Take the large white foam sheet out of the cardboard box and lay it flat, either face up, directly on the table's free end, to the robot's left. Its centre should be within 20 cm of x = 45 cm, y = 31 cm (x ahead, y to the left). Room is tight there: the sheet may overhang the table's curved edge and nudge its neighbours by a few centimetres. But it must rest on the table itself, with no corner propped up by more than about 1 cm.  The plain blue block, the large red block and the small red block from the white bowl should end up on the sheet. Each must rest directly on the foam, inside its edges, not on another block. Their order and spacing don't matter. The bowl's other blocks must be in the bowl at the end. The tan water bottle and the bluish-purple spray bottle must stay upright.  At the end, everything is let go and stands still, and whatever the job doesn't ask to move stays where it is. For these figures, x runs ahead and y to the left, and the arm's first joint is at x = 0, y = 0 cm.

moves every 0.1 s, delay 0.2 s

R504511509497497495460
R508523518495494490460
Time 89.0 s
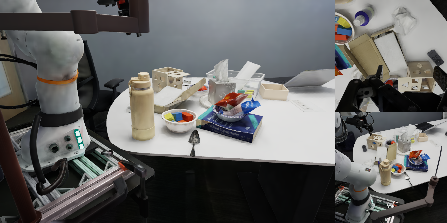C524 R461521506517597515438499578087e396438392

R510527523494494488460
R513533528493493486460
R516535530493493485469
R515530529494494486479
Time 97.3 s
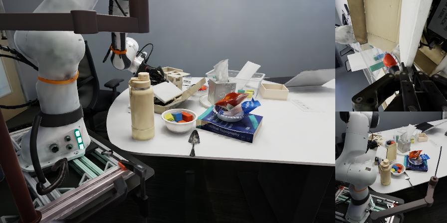C524 R495584549588547503453586518008e446467464

R457485508499497491492
R459487510500498491492
R458489512501497491492
R457493514501495491492
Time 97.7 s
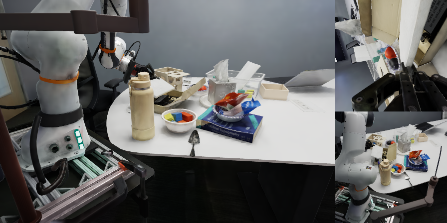C524 R481580552591540505459590513008e439467467

R457496515502495492492
R456502517502493493492
R456506519503492493492
R456508521503490493492
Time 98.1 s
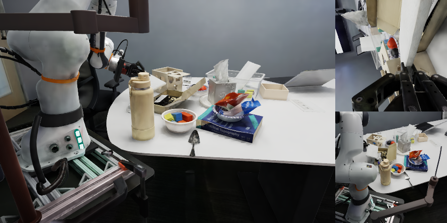C524 R469577555593535510464593510008e433467469

R470507518504492494492
R470509520504491494492
R468510523504489495492
R462512525504487494492
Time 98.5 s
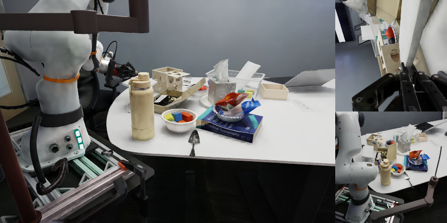C524 R456579559593531520468594505008e427469472

R469511521504490495492
R467511521504489495492
R465512524504488495492
R461513527504486495492
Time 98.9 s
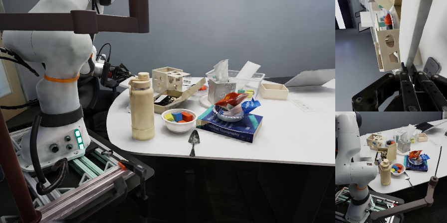C524 R447581562591528529470595501008e424471474

R470511522504489496492
R468512522504488495492
R466512524504487495492
R460514526504486495492
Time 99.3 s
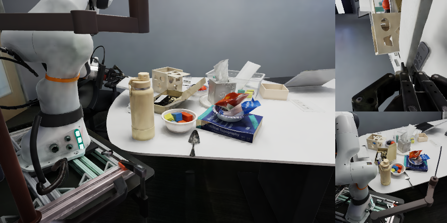C524 R437584567588526540473596498008e420474476

R468512522504489496492
R469519522504489496492
R472523521504490496492
R476525520504491497492
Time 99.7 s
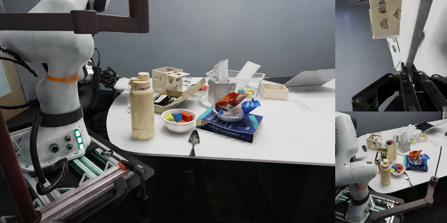C524 R426586571583523551476597495008e416477478

R482529516504493498492
R488529514504496498492
R493527512504497499492
R495521511505498499492
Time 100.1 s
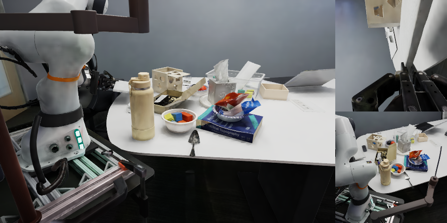C524 R421593574580522556479597493008e413482480

R496518510505498499492
R496516510505498499492
R496515509505498499492
R496514509505499499492
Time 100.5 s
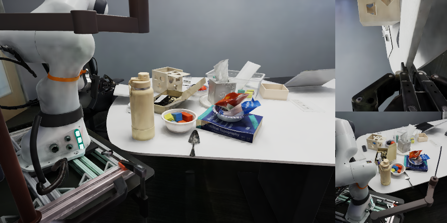C524 R421598574580522557479597492008e412486482

R496514508505499500492
R495514508505498500492
R496513508505498499492
R496510508505498499492
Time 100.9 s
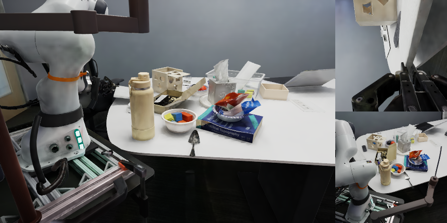C524 R421601575580522556479597492008e412489483

R496508508506498499492
R496506508506498499492
R496504507505498499492
R496504507505498499492
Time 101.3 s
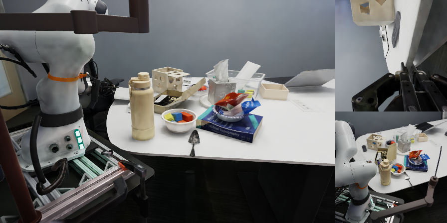C524 R421603575580522556479597492008e412490484

R496504507505498499492
R497504506504499500492
R498504503503500500492
R499502502
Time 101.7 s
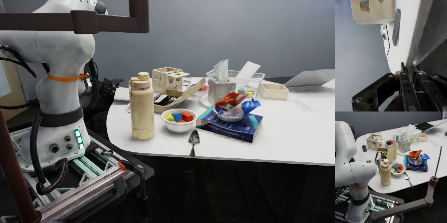C524 R420603576579520558480598495008e411491484

hold
hold
hold
hold
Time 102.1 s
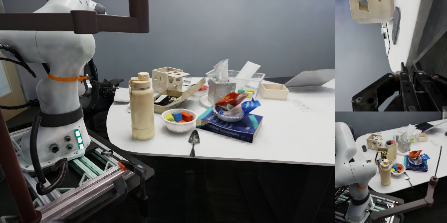C524 R420604577579519558480598496008e410493484

hold
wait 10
R500504499499500500526
R500508499499500500526
R500513499500500500525
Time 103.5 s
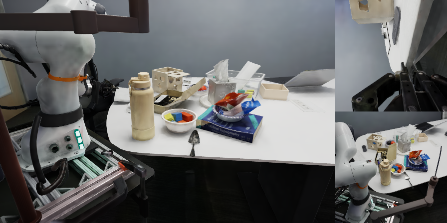C524 R420604577579519558480598497009e410493484

R500517500500500500515
R494517499500500500505
R487516500
R478512501
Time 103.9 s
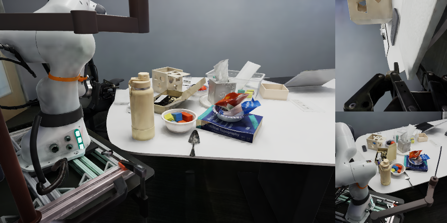C524 R420607575579519558480598495034e410494485

R471509501
R472493500500501503500
R476478499498503506500
R491460493494504512512
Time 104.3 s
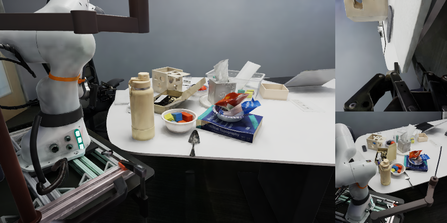C524 R413608575578521559478597495034e408493484

R505444489490504516512
R521450479488503517509
R532459471488501516500
R537471463489501515500
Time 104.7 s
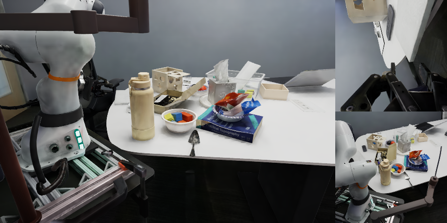C524 R412597574577533554466594491046e412484481

R526484467491500511500
R523487466492500510500
R522486466492500511500
R525484465491500513500
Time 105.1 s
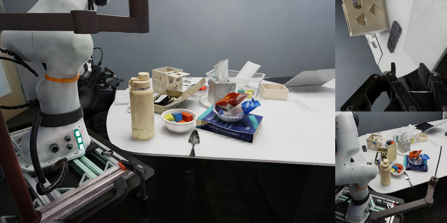C524 R423591566573547549454587485045e422468472

R520484473493500510500
R523481473493500510500
R523481471492500511500
R526481468491500512500
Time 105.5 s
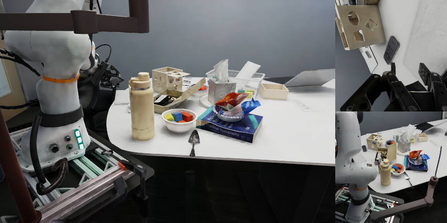C524 R431588558568558544444580480045e427459463

R521482475493500509500
R522481475494500510500
R522481473493500511500
R525480470492500513500
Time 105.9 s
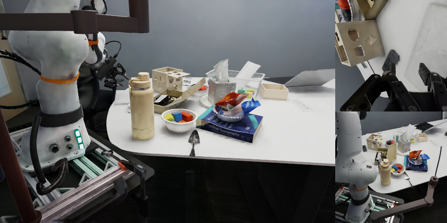C524 R440585549561570538434571475045e431451452

R520481477494500509500
R523480477495500509500
R523481475494500510500
R527480472493500512500
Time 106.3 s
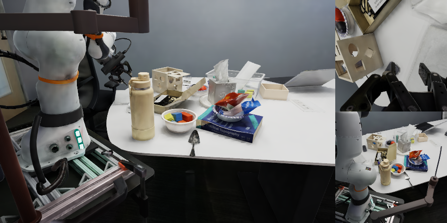C524 R447582542554578532427562473045e432446445

R522482479495500510500
R524480479496500510500
R524481477495499511500
R528480473494499512500
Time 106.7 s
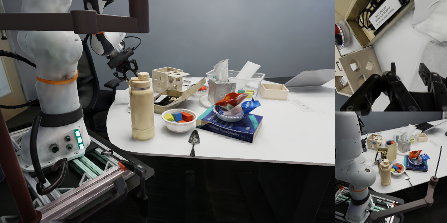C524 R456578533544587524418550470045e431442436

R523482480496499508500
R524481479497499508500
R523482477496499509500
R527481473495499511500
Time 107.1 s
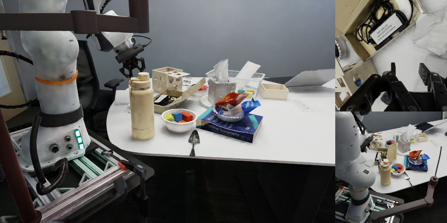C524 R463575527536592518413540469045e429439430

R522483480498498507500
R523483478498498506500
R524485474497498507500
R527485470496499508500
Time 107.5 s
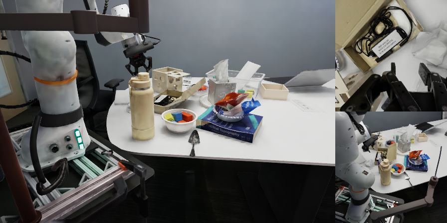C524 R472572518525596512409527469045e425437425

R522486477497499506500
R522487475497498505500
R521488472496498506500
R524488467496499507500
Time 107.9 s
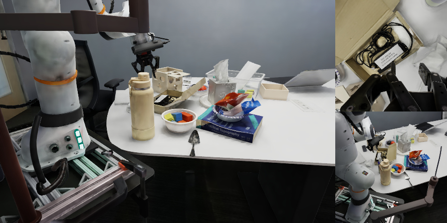C524 R478570510518598509407520469045e423436422

R520489475497499506500
R520490474498498505500
R519491472498498505500
R522491467497498506500
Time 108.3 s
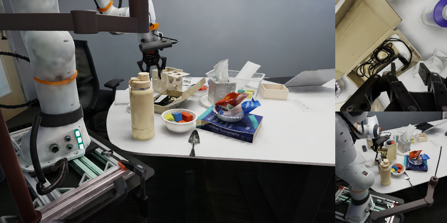C524 R485569500512599504406513470045e422436419

R517491475498498505500
R518492474499498504500
R518492472499498504500
R520493466498499505500
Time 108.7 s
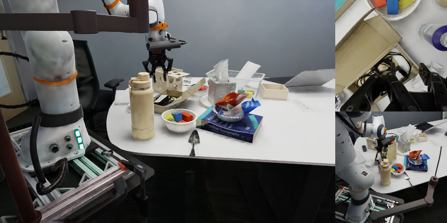C524 R491568490507600501405507470045e422435417

R516493474499499504500
R517495473499499504500
R518496472500498504500
R521498467499498505500
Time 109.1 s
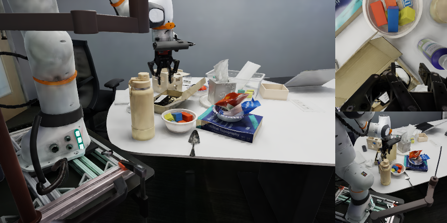C524 R497568478503600498404502471045e422435415

R517497476500498504500
R518505478500498503500
R519512481500498502500
R520519481500498502500
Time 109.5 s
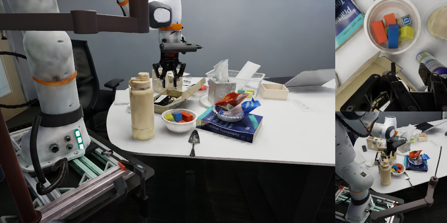C524 R502568469500600497404499471045e424435414

R518518486
R518520490
R517520494
R517519496501497499500
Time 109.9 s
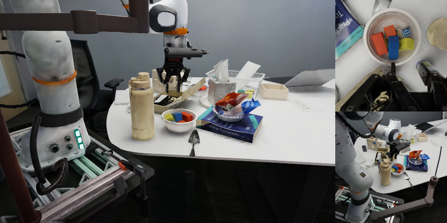C524 R505574463497600496404496472045e428436415

R516517497501497499500
R515515498501497499500
R515512499501497499500
R514510499501497499500
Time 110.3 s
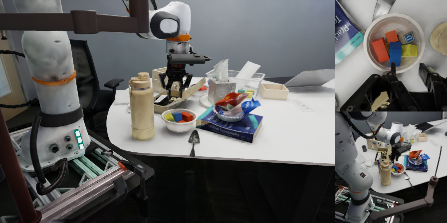C524 R507578460496600496404495472045e432437416

R514510500501497498500
R515509500501497498500
R514509500500497498500
R513507501500497499500
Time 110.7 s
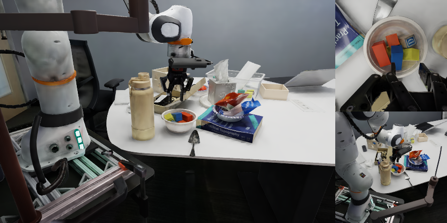C524 R508581459496600496404495472045e434437417

R512504503501497499500
R512502504501497498500
R512501505501497498500
R512501505501497498500
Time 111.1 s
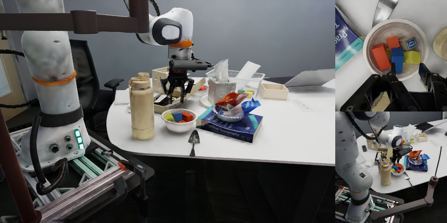C524 R508582458496600496404495472045e435437417

R511501504501497498500
R510501504
R507501502
R505501502
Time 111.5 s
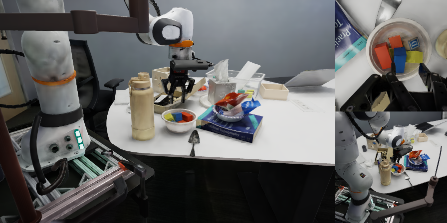C524 R510582459497600497405497470045e436438417

R502501501
hold
hold
hold
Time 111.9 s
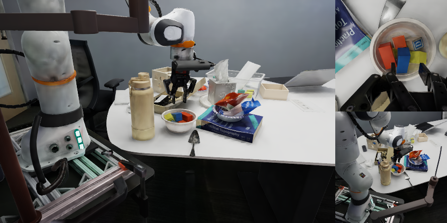C524 R511582460498600497405497469045e437438418

hold
R500510498
R500519497500501501500
R500524496
R499526496
R500523497
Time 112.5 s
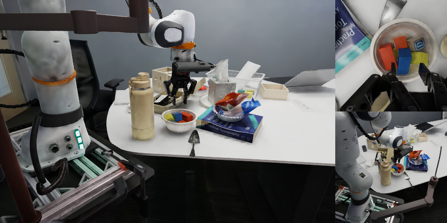C524 R511585459497600497405497469045e439439419

R500519498
R500515499
R500509499
R500508500
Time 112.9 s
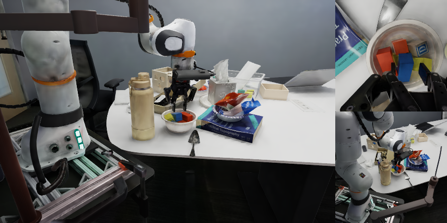C524 R511592458497600497405496470045e444441421

R500508500
R500509500
R500510499
R500508499
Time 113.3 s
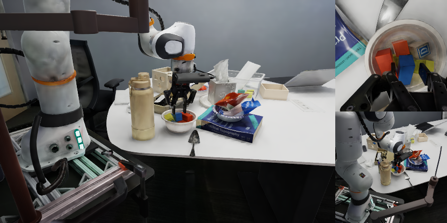C524 R511594458497600497405496469045e446442422

R500505500
R500502500
hold
hold
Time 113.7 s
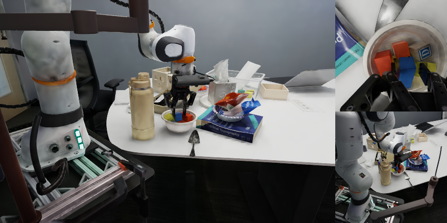C524 R511596458497600497405496469045e447443422

hold
R500501501499501500460
R500501501499501500460
R499501502499501500460
R498501502500501501469
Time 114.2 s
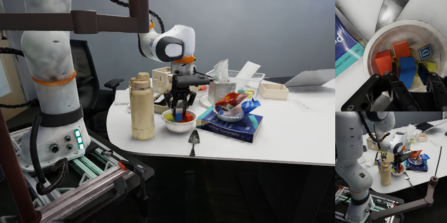C524 R511596458497600497405496469032e447443422

R498501503500501501471
R498501503500501501471
R498495503500501501471
R498488503
